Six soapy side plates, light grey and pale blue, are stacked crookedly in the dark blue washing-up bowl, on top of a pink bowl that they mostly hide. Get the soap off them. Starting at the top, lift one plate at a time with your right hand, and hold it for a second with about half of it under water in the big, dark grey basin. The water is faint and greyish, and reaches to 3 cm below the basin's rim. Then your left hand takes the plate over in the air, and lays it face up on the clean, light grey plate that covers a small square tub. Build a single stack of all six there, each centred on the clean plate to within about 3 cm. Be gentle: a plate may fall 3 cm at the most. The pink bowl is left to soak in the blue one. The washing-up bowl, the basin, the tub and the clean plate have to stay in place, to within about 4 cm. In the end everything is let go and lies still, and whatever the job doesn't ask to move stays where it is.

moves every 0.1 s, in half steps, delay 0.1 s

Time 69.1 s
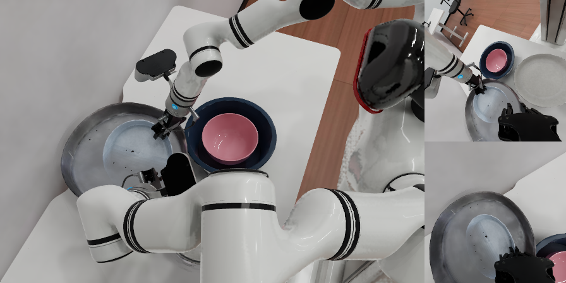C559 R471723387469595506571519568004e541614390 L476696341506583556530552420024e508591284

hold
hold
hold
hold
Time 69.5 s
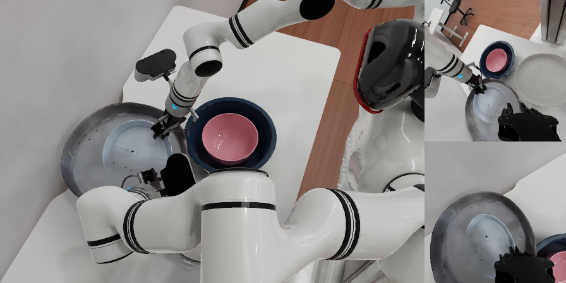C559 R471722387469595506571519568004e541613391 L475696341505583556530552420024e508591284

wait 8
R504482499491502499497
R506462498485506499497
R509440495476510498497
R518432485469510496497
R534434477464514496497
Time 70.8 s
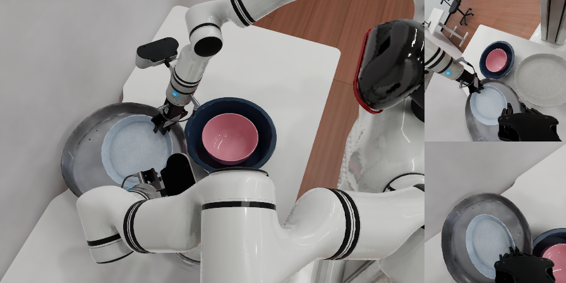C559 R473714386470595495574526562004e542605397 L476696341505583556530552420024e508591284

R549444472463516496497
R559462464466514495497
R561474461469514496497
R552486467475510496497
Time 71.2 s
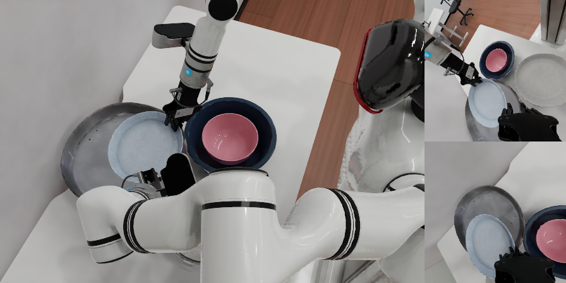C559 R482704379471592475580538547004e546593410 L476696341505583556530552420024e508591284

R541492477482508498497
R519494487491504499497
R507498495
hold
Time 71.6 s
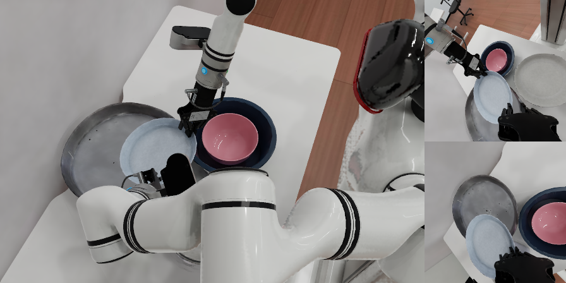C559 R489702375471590467583541539004e549590416 L476696341505583556530552420024e508591284

hold
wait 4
L500514511498502501500
L500526523
L499532528
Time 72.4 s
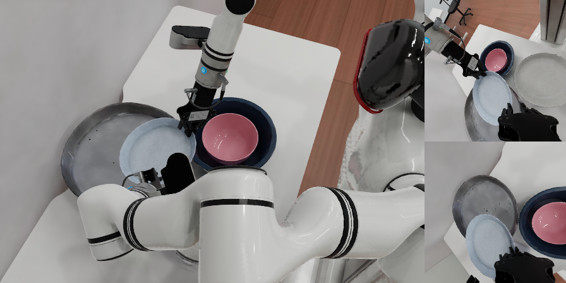C559 R489702375471590467583541539004e549590416 L476697342506583555529552420024e508592285

L499534528
L500530519
L501524515
L499512509499498503475
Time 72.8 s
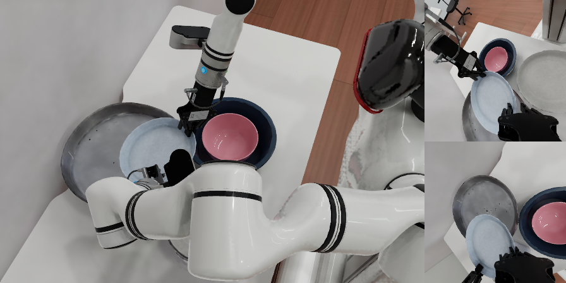C559 R489702375471590467583541539004e549590416 L476703347506583555529552419024e506596288

L499504503498498501475
L501498502500500500486
hold
hold
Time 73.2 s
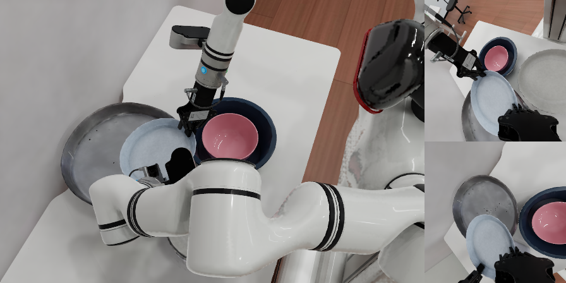C559 R489702375471590467583541539004e549590416 L476704347505583555529551419003e506596289

hold
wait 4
R500500500501500502517
R500500500501500502517
R500500500500500500513
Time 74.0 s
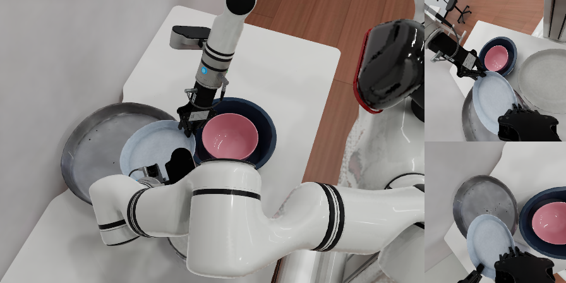C559 R489702375471590467583541539006e549590416 L476704347505583555529551419003e506596289

hold
hold
hold
hold
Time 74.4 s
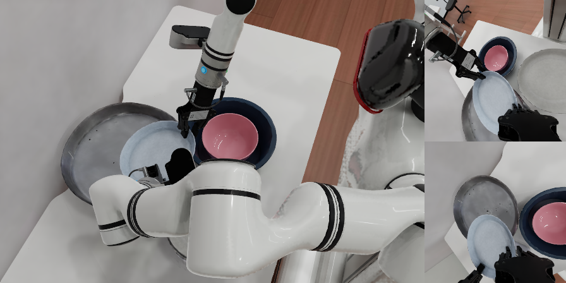C559 R489702375471590467583541539019e550589416 L475704347505584555529551419002e506596289

R508478510
R515454518
R526448537 L514502486
R540458552 L526504472501500504498
R549476565502500499540 L541508454502498506498
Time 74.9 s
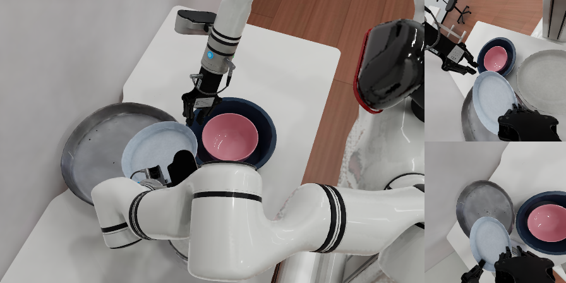C559 R493695380471590467582541539019e555584421 L477704346505583555528552419002e506595287

R548488570500500500540 L548508445502498506498
R548494570500502500531 L562510431502498506498
R545492567500502500512 L567510425503496509498
R535492551 L571512419503496508498
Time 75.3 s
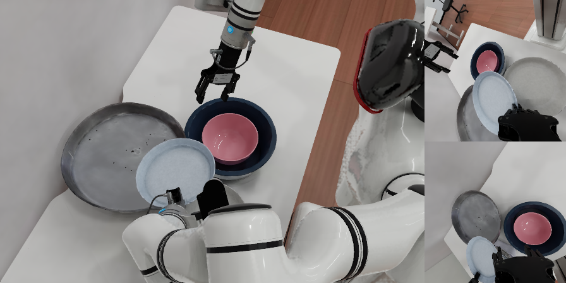C559 R503692394471590468582541539060e564580431 L488706334500583556524555420002e511591273

R527496541 L573512419503496508498
R516498520 L564524428501496508498
R505498507 L556536436502494506498
L533548461502494506498
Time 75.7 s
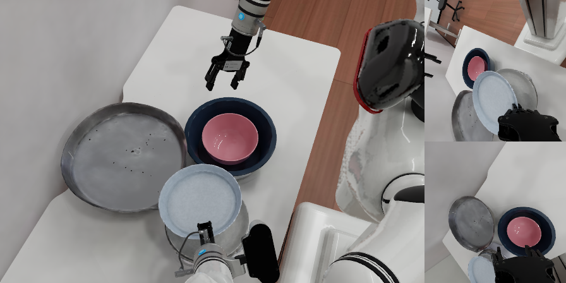C559 R507691401471590468583541539062e569579437 L501710319493581558520558421002e519593255

L515556478501494504498
L506544498
L500532500
L496514501
